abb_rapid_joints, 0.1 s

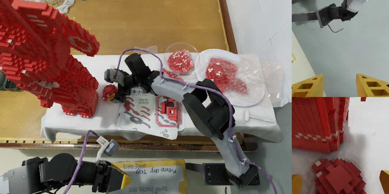R joints 44 140 96 3 -43 -28, 347 168 38, -8 88 -48, 100 6 -4, 86. L joints -72 25 20 -16 26 -75, 5 72 197, -15 -93 -32, -14 -30 94, 35. Camera 61 15 747, 33 0 -94, 0 -100 0
T_ROB_R: MoveAbsJ [43.6,140.1,95.9,3.3,-43.4,-28.1], vmax, fine, tool0;
T_ROB_R: g_MoveTo 86.0;
T_ROB_L: MoveAbsJ [-71.9,24.9,20.2,-16.2,25.6,-75.3], vmax, fine, tool0;
T_ROB_L: g_MoveTo 35.3;

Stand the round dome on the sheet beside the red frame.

T_ROB_R: MoveAbsJ [43.6,141.8,95.4,5.6,-42.8,-26.7], vmax, fine, tool0;
T_ROB_R: g_MoveTo 86.8;
T_ROB_L: g_MoveTo 35.5;
